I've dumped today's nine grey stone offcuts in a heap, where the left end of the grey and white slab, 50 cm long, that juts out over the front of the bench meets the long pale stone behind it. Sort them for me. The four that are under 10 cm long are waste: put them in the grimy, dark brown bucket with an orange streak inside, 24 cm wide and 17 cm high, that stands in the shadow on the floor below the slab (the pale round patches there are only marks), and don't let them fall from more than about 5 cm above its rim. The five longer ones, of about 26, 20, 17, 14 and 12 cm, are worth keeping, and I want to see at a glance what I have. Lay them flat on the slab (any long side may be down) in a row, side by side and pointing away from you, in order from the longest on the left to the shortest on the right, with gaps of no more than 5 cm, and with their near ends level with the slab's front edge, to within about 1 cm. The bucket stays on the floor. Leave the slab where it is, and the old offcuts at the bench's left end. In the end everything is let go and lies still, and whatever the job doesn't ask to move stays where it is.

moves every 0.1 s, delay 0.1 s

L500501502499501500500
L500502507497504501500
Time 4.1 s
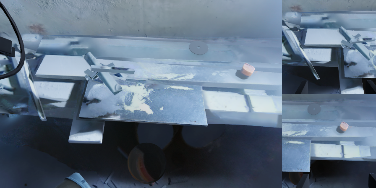C558 R591585329504588547600499494087 L413580336502586551600501494088

L500505516495508501500
L501509526492512502500
L503515535489516503500
L507521544487520504500
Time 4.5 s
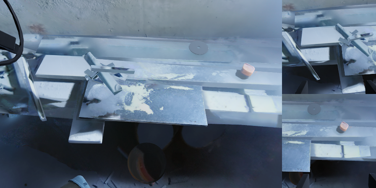C558 R591585329504588547600499494087 L414583343506590544599502483088

L512529552485523505500
L520538558484526506500
L530548562483528507500
L539557563483530507500
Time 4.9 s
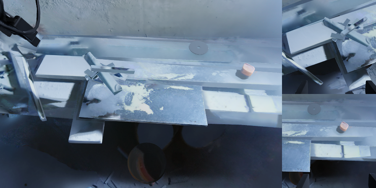C558 R591585329504588547600499494087 L419594362510597524589502455088

L549565562483530508500
L556571558484530509500
L562575550485530509500
L564576542486529508500
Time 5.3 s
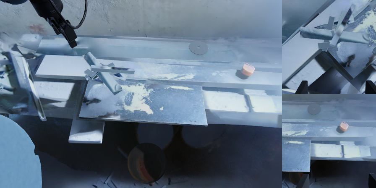C558 R591585329504588547600499494087 L437618383504600500566497425088

L564574533487526508500
L559569524489523508500
L551559515491519507500
L539545509494515505500
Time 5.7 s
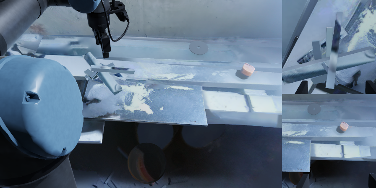C558 R591585329504588547600499494087 L459644395491598485539489408088

L524528505496509503500
L510513502498504501500
L502503502
hold
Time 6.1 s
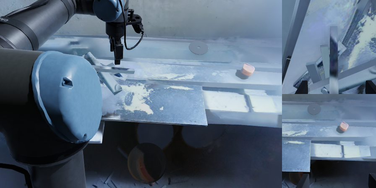C558 R591585329504588547600499494087 L467654396486597481529486405088

hold
hold
hold
L499507499501500500460
L498512498501500499460
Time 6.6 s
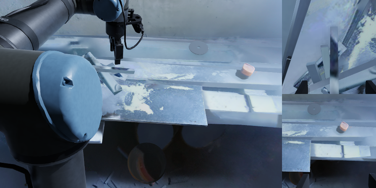C558 R591585329504588547600499494087 L468654397486597481529486405087

L497516496501501499460
L496513497501501499469
L497513497501501500485
L497512498500500500493
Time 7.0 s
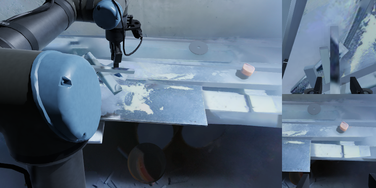C558 R591585329504588547600499494087 L467660395487597482528486405044

L498511498
L498512497
L498513497
L498513497
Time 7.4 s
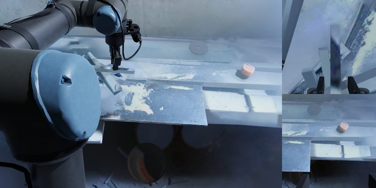C558 R591585329504588547600499494087 L466664395487597482528486405040

L498512498
L499510498
L499507499
L499504499
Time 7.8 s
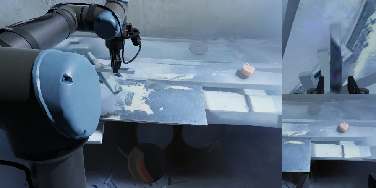C558 R591585329504588547600499494087 L465667394487597482528486405040

L499503499500500500460
L500502499500500500460
L500501500500500500461
L500500500500500500477
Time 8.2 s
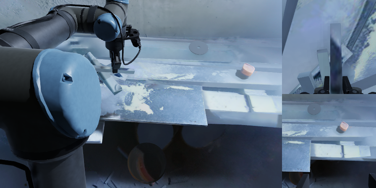C558 R591585329504588547600499494087 L465668394487597482528486405021

L500500500500500500481
L500499500500500500481
L500497500500500500481
L500494500
L500489500
L500485501
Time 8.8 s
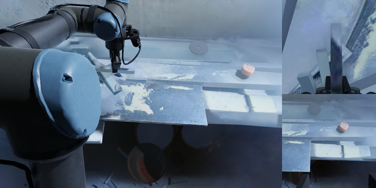C558 R591585329504588547600499494087 L465668394487597481528486405020

L500482501
L500482501
L500482501
L500482501
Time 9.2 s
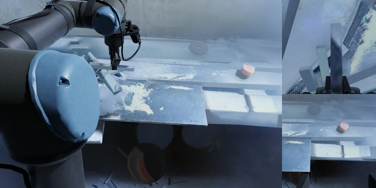C558 R591585329504588547600499494087 L465663394487597481528486405020

L500482501
L500482500
L500483501
L500483501
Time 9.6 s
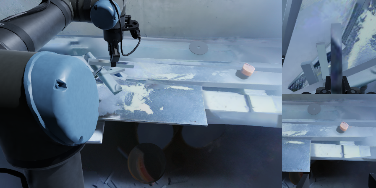C558 R591585329504588547600499494087 L465657394487597481528486405020

L500488501
L500492500
L500497500
L500497500
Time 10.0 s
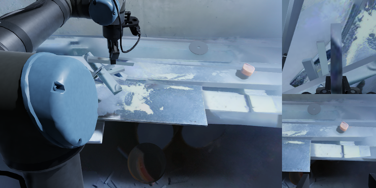C558 R591585329504588547600499494087 L465654394487597481528486405020

L500497501
L500497501
L500498500
hold
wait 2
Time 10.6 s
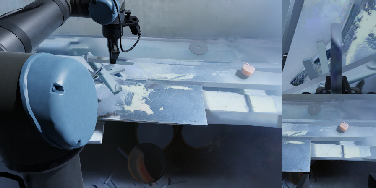C558 R591585329504588547600499494087 L465653394487597482528486405020

hold
L501501500501499500490
L504503499502497501490
L510505498503494501490
L516507496504492501490
L520509495506489501490
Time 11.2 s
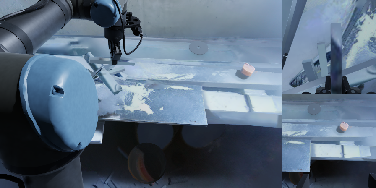C558 R591585329504588547600499494087 L467655393487598484533489406020

L524511493507486501490
L528512491508484501490
L531513489509482500490
L533514486510480500490
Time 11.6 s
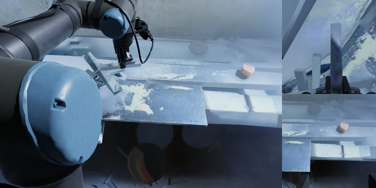C558 R591585329504588547600499494087 L476659391488599490549498413020

L534514484510479499490
L535514482510478498490
L535514481510478497490
L535514479510477497490
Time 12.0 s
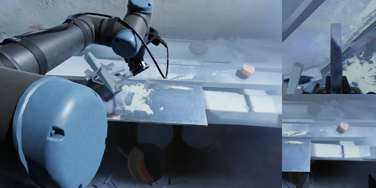C558 R591585329504588547600499494087 L488664385490600500570507429020

L535513478510477496490
L533512476510477495490
L531511476509478494490
L528510475508480494490
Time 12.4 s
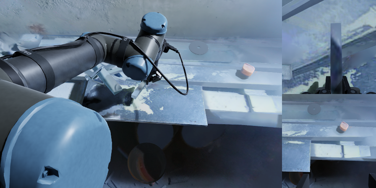C558 R591585329504588547600499494087 L501669377494599511588510454020

L526509476507481494490
L523508477506483494490
L520506479505484494490
L517505481504487494490
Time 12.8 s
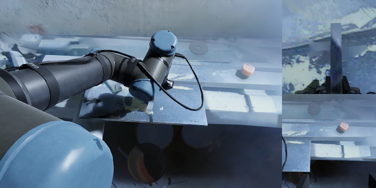C558 R591585329504588547600499494087 L510672368498598519597506477020

L513504484503489495490
L510503488502492496490
L506501493501495498490
L503500497
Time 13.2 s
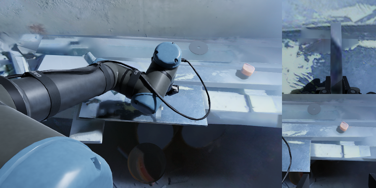C558 R591585329504588547600499494087 L514673363501598522600501490020

hold
hold
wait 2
L502504498501500500490
L503508497502500501490
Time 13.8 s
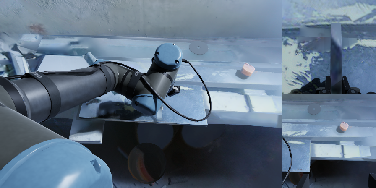C558 R591585329504588547600499494087 L515673363501597522600501491020

L503510497
L501510498
L500507499
L499506499
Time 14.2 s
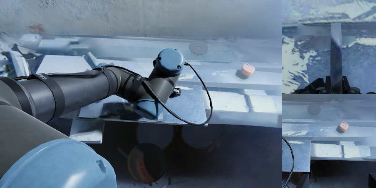C558 R591585329504588547600499494087 L515676362501597524600502491020

L499504500500500500514
L499504500500500500514
L500503500500500500514
L500502499500500500507
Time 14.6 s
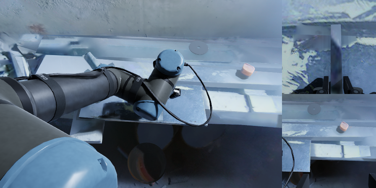C558 R591585329504588547600499494087 L515676362501597525600501491030

L500496499
L499491499
L499485500
L500484501
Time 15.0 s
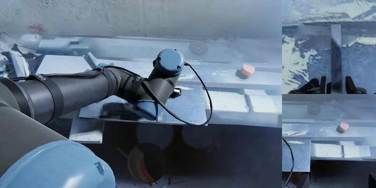C558 R591585329504588547600499494087 L515674362501597525600502491034

L500483501
L500484501
L500489500
L500496501
